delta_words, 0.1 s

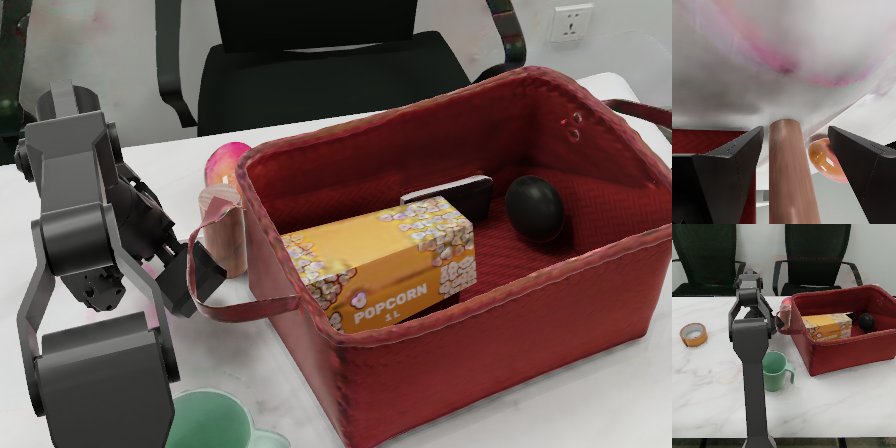R -158 680 635, 34 86 38, -64 -8 77, 59. Camera 720, 0 71 71, 100 0 0

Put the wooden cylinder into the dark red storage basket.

R right 2 down 1 away 1 tipaway 0 open 1
